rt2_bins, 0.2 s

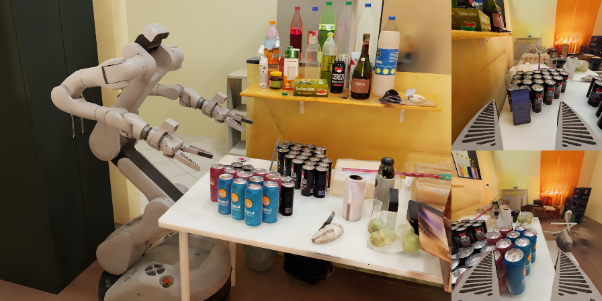R 346 -254 222, 94 2 -35, 2 -100 0, 119. L 348 268 218, 93 2 -36, 1 -100 -2, 119. Base. Camera 974 -1684 837, -33 88 -34, 94 35 0

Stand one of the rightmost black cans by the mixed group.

0 128 128 128 128 128 128 2 128 128 128 128 128 128 3 136 129 128
